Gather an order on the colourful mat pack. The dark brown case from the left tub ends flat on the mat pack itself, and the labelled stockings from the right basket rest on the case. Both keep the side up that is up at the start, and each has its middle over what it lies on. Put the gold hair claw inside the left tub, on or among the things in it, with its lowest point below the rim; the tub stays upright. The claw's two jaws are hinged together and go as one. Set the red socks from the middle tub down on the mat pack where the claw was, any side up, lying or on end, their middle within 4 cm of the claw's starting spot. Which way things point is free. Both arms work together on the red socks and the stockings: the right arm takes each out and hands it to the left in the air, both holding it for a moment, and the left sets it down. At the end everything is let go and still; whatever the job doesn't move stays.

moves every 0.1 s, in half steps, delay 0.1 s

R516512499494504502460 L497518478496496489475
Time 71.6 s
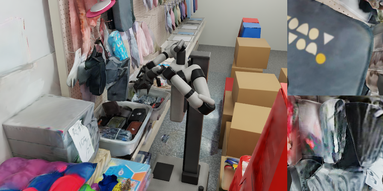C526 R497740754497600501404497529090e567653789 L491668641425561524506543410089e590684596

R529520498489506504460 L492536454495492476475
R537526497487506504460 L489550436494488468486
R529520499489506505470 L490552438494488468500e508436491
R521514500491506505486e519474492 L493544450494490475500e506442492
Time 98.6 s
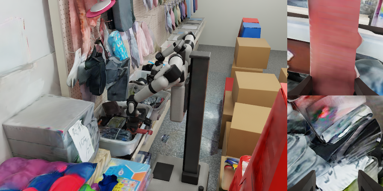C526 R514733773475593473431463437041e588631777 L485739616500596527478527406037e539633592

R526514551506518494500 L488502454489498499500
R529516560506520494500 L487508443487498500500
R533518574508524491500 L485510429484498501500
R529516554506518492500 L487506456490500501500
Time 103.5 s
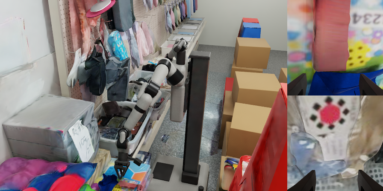C526 R545748866493590542404483520041e576645786 L470770545492591459481458411052e512657595

R504502499 L496488507
R504500499 L494492506
R504500501 L494494506
R504502499 L495496506
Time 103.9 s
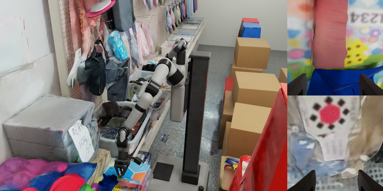C526 R545748866493590542404483521041e576645786 L470769546492591459481458411052e513656595

R504502499 L494496506
R504500501 L495496506
R504502499 L495496506
R504502499 L495496506
R504502499 L494496506
R504500499 L494496506
R504500501 L495498504
R504502499 L497498505
R504502499 L497498505
R504502499 L497498505
R504502499 L497498503
L497498503
R504500501
hold
R504512507 L491486524507496508510
R504522513 L484474545515492516510
R505528515 L477462555520490525506
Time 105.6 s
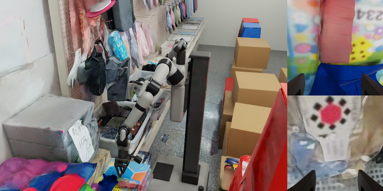C526 R545749867494590542403484521041e575646787 L469768549490592462485461409058e515654594

R497526511498498501500 L475456554521490529500
R496520507 L483466539517492520500
R499520509 L483464539516492518500
R499520511 L478460553520490523500
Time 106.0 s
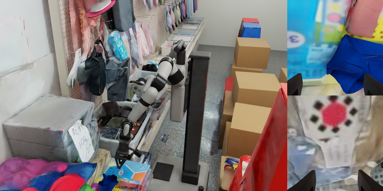C526 R546754870494590542403484521041e571651788 L466761559479594474496472404061e521646592

R499518511 L480464550517492522500
R500520508498496499500 L482462545515490521500
R499520511 L482460551517490522500
R501518510 L481460554517490520500
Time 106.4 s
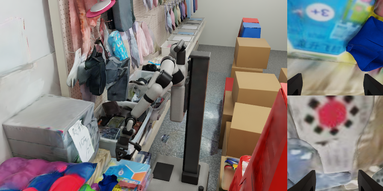C526 R546757872493591542403483520041e568656789 L464754570468593484505485401061e528640591

R501514502 L482460551515490521500
R499506498 L486460557515490521500
L487460559517490520500
L487460559517488520500
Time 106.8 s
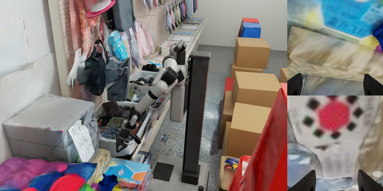C526 R546759873493591542403484520041e567659789 L461747582458590492513497401061e535636591

L487460560517488520500
L493464565518488519500
L491474538512492513500
L493478540512494511500
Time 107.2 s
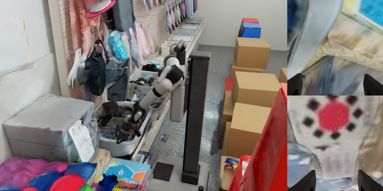C526 R546759873493591541403484519041e567659789 L460741595448585499519511403061e541633591

L496474554514492512500
L498470574519490515500
L496478549512492511500
L497482545512492511500
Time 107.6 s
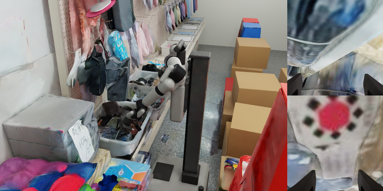C526 R546759873493591541403484519041e567659789 L460737606442582505523523405061e545632591

L498482555516490512500
L502482575520492511500
L498486549513494509500
L500488548512494507500
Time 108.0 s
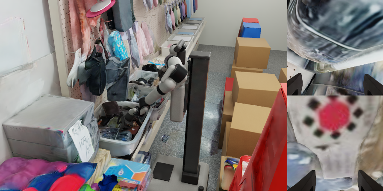C526 R546759873493591541403484519041e567659789 L461734618437577511526534410061e546632591

L504490560516492505500
L506490582521492506500
L502494556514496506500
L504500555516496504500
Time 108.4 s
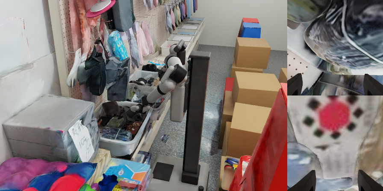C526 R546759873493591541403484519041e567659789 L462732629434573516530545416061e545633591

L505500563520494502500
L512502586524494503500
L509502562518498503500
L509506558516496499500
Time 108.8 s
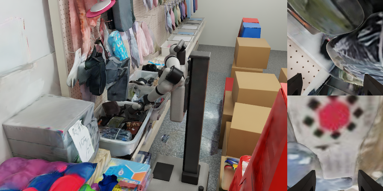C526 R546759873493591541403484519041e567659789 L463731641431569521532555423061e540635591

L507506565521494500500
L512506586525494501500
L510508562518496499500
L510508560518496499500
